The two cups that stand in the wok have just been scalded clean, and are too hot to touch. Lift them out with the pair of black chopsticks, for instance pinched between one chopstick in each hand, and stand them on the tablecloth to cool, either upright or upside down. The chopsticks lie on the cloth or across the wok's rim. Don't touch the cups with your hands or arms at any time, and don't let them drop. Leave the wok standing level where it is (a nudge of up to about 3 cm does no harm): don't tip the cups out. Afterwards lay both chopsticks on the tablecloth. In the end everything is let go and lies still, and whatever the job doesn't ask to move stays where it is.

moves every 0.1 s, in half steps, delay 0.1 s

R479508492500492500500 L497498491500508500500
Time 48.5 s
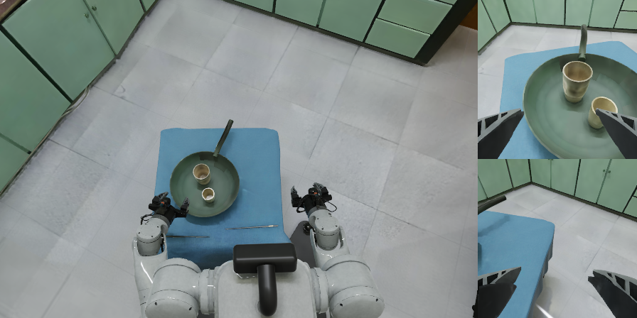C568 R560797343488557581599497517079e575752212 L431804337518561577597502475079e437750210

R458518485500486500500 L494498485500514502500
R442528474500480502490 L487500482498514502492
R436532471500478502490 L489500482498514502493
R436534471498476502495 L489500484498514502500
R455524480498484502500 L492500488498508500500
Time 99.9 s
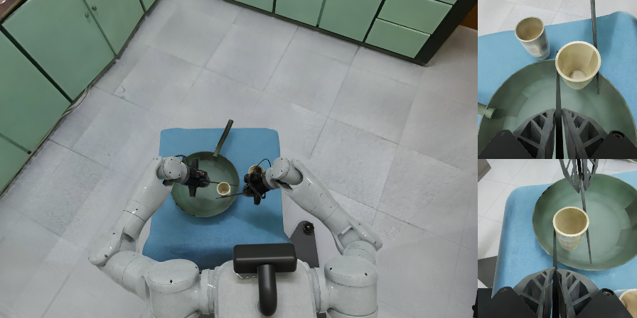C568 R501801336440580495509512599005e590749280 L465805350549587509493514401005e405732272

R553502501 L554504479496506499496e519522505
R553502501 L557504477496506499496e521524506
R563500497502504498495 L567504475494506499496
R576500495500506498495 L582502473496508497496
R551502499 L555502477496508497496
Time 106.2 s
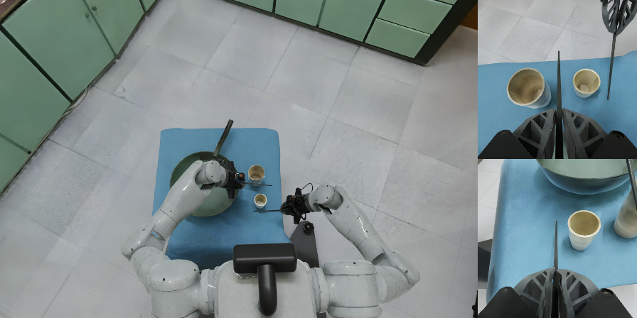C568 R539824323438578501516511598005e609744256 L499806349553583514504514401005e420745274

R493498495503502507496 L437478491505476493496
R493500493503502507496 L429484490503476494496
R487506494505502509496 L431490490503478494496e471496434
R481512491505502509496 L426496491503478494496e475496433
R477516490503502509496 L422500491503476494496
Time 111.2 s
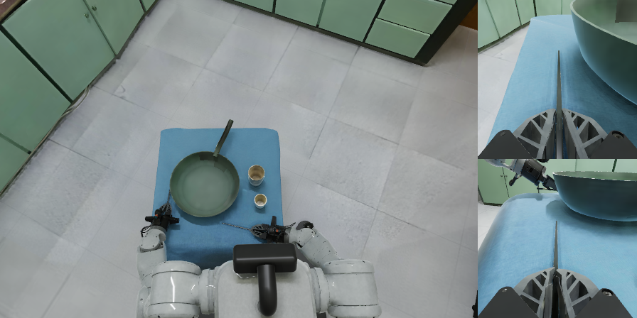C568 R507853308410538522524500597005e579761253 L410851340506554584600500493005e432758236

R499502504 L502508500
L500504500
hold
hold
hold
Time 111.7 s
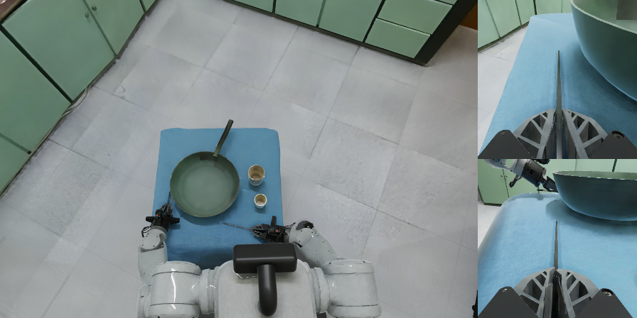C568 R507853308410538522524500597005e579761253 L411853340506554584600500493005e432758237

R500500502500500500514 L500500498498500500514
R500498502500500500512 L500500498498500500512
R500480500500500500510 L494480497500500500511
R500460500 L489460496
R505430497500500502508 L467428488502500502507
R507406493500500502507 L455408480502500502506
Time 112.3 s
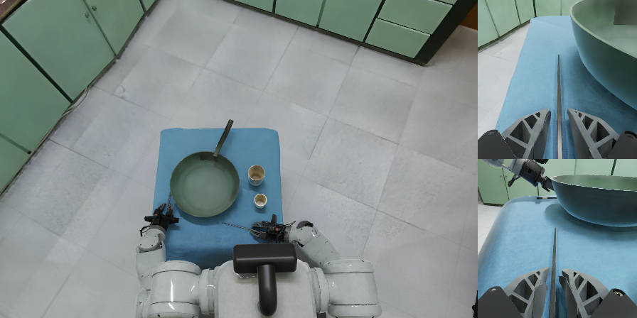C568 R507848309410538522524500597018e583759250 L410848339507555583600499493019e431756232

R516396491502500500518 L458396473502500502518
R522396488502498500515 L471396467502500502515
R522420490502498502515 L480416472500500502515
R515442492502498502508 L483438479500500502508
R507474493 L490466490
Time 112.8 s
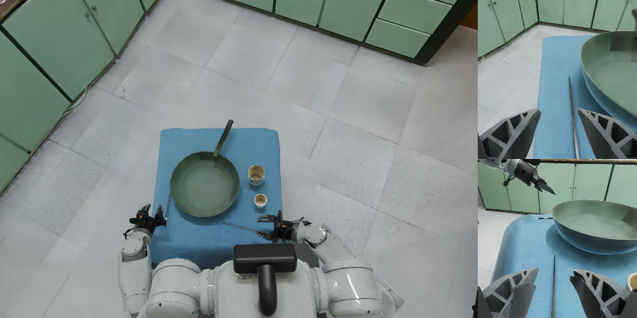C568 R511825308410537522524500597042e598752239 L402826332506555583600500493043e425747216

R503490496 L494488497
R501498496 L500496502
L500496502
L498496502
hold
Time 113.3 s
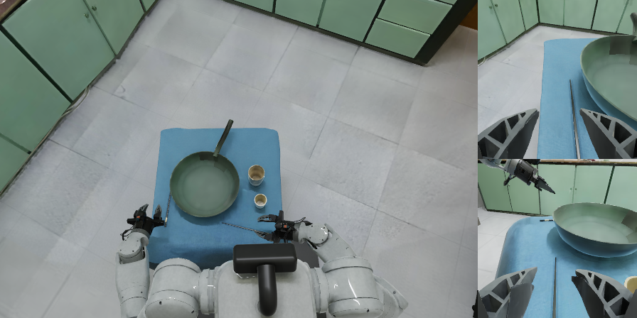C568 R512823308410537522524500597044e600750238 L402823332506555583600500493045e424746214

hold
hold
hold
hold
hold
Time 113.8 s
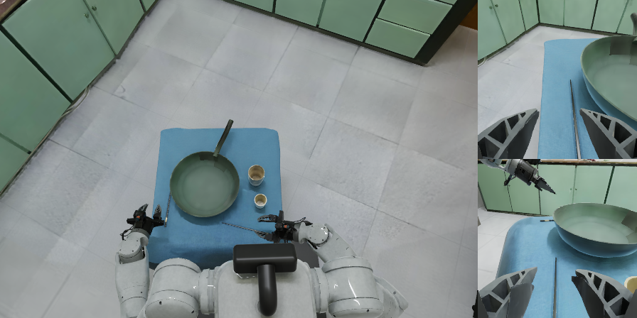C568 R512823307410537522524500597044e600750238 L401823332506555583600500493045e424746214

hold
hold
hold
hold
hold
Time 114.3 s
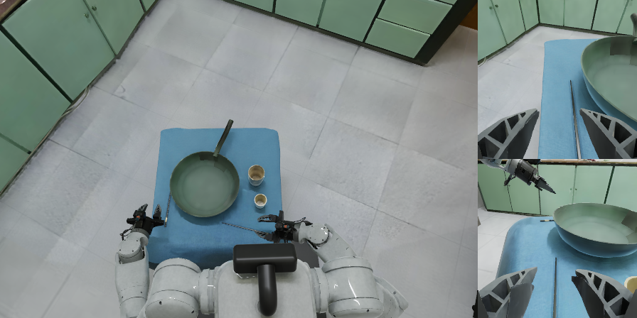C568 R512823307410537522524500597044e600750238 L401823332506555583600500493045e424746214

done
